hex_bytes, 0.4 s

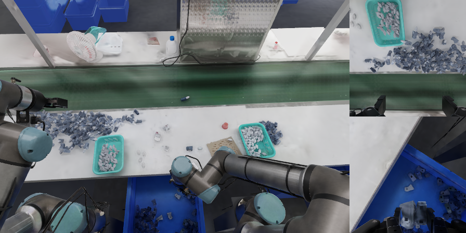R 29 999 236, 0 100 0, 56 0 -83, 43. L -467 618 450, -1 88 48, -100 1 -4, 87. Camera 1047, 1 84 55, 100 -1 0

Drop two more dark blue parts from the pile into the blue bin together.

8008057C0800800800565800800800800800800002
